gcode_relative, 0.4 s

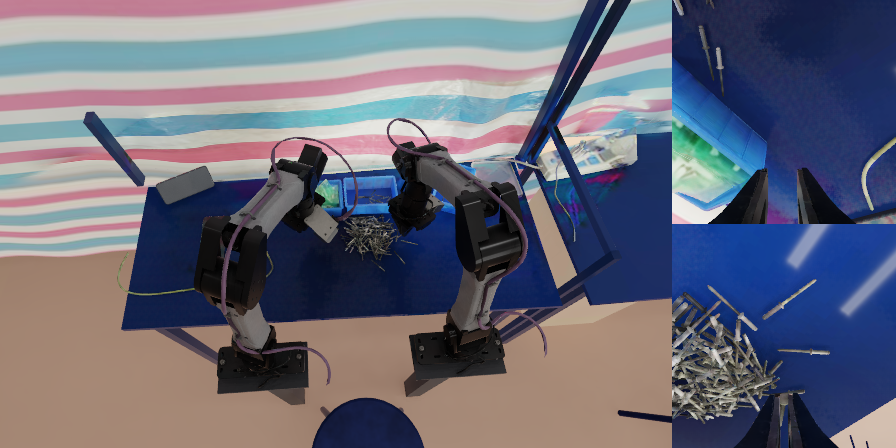R 280 -136 82, -18 11 -98, -81 -59 9, 4. L 317 117 106, 16 5 -99, -77 63 -9, 14. Camera -172 44 973, 48 -1 -88, -6 -100 -2

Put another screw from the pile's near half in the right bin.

T1 G91 G1 X0.4 Y-0.5 Z0.7 A0.1 B-0.2 C0.1 S0.0
T2 G91 G1 X0.0 Y0.0 Z0.0 A0.0 B0.0 C0.0 S15.0
